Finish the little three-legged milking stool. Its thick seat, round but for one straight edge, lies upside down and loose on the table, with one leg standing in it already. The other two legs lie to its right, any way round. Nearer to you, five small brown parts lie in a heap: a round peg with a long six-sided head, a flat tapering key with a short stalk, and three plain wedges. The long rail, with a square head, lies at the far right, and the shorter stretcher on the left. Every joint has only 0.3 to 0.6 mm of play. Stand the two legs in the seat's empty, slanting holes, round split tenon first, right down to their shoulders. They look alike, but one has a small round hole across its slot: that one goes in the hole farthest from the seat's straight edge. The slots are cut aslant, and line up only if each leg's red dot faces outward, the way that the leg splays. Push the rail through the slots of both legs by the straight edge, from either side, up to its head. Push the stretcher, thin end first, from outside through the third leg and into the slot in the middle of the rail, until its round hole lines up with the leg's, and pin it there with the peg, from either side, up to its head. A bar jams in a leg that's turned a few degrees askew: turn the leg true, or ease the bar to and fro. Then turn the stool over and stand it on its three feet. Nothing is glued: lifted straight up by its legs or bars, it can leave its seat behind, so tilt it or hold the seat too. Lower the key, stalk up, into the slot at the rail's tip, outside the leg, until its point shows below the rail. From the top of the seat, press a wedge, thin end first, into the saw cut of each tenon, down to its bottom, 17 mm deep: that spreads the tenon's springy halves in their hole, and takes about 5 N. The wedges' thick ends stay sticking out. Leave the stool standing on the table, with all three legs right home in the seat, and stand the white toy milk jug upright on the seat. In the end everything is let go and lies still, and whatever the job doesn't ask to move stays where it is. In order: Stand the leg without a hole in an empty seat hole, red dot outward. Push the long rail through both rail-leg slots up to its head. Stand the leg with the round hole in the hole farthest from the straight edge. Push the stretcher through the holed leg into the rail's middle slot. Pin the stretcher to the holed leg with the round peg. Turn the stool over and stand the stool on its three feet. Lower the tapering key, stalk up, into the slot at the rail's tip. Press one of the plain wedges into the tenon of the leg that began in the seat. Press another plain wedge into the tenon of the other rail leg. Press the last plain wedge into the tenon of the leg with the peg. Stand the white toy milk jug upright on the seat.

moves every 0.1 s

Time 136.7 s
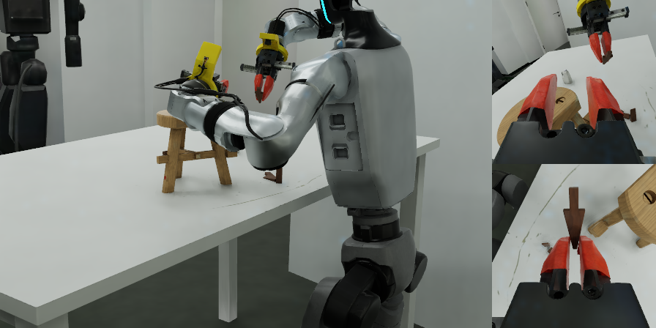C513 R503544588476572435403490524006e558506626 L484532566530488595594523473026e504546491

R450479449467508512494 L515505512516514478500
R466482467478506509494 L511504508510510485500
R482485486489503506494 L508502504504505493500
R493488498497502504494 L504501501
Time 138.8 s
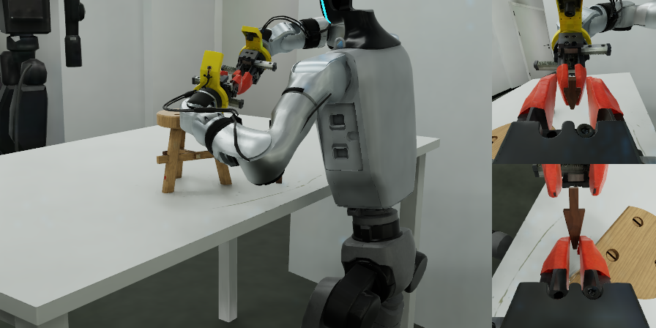C513 R492540578466551421406488533006e551510626 L491530574536469588593513466026e502553497

L504500509
L503500507
L502501504499500500474
L502502502499500500474
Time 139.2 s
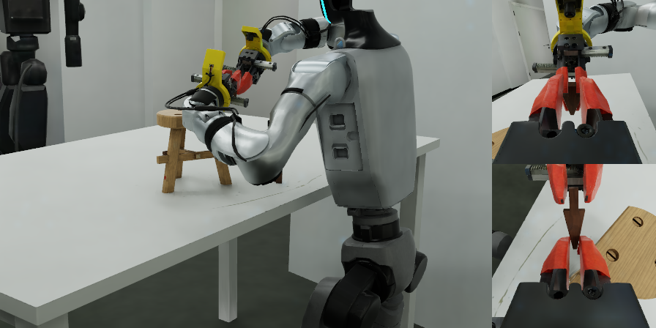C513 R492540578466551421406488533006e551510626 L492529576536469588593513466010e501553498

L501502501499500500487
L501502501499500500495
L501502501499500500495
L501502501499500500495
L500502501
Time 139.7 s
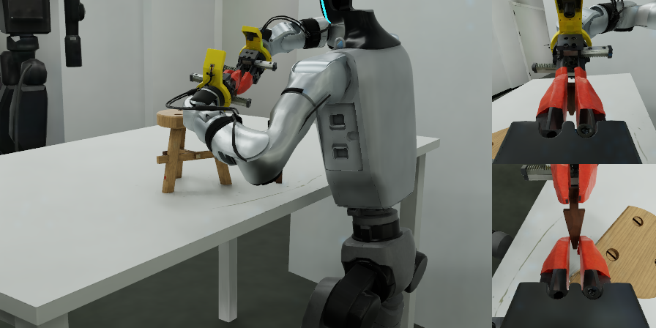C513 R492540578466552421406488533006e551510626 L492529576536470588593513466006e501554498

L500502500
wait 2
R500500500500500500514
R500500500500500500514
R500500500500500500511
L500497499
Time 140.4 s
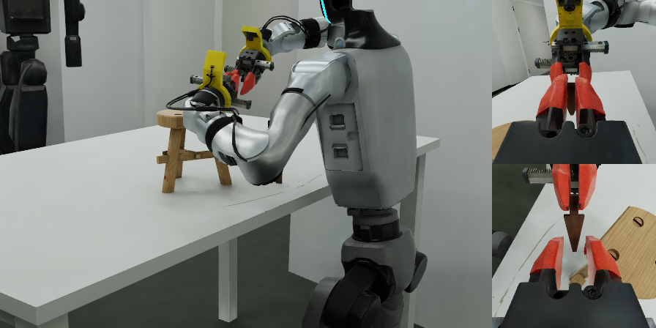C513 R492539578466551421406488533018e551510626 L492531576536471589593512466006e501553497

R504496509 L481503488497495496495
R507490516 L462510476492490492495
R509486522 L448513468488486489495
R509485522 L445512466488485489495
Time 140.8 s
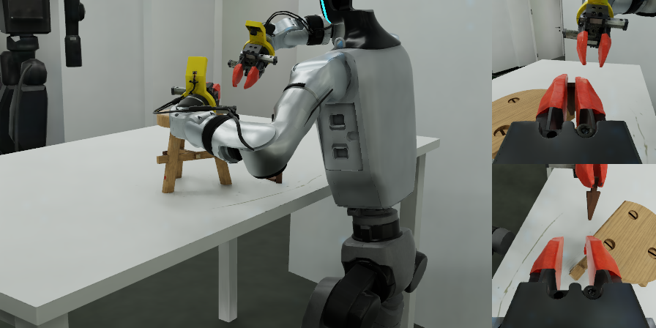C513 R495536583466552422406488533018e554509626 L480536568523480595597499476006e503549493

R507505499504507504500 L444511465489485488495
R504525476508513509500 L443512464489484488495
R505541458511516510500 L446513469489484488495
R505547457513517510500 L449515473488483487495
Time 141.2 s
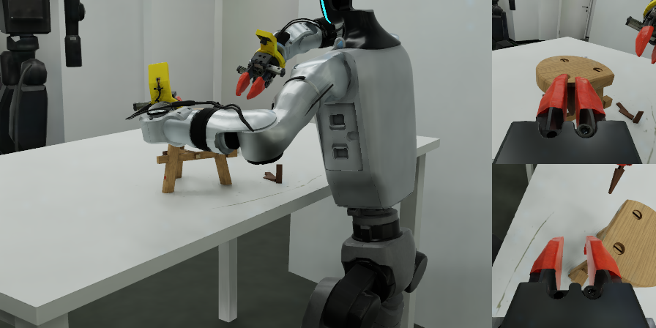C513 R496543575450553432414475544018e555510626 L461542557504493600598483495006e502543491

R498548463514519511500 L461516492489481486495
R492548469514520511500 L471519508489479484495
R479548480515521511500 L481520523489478484495
R469548489516522511500e447543468 L485521528489478484495
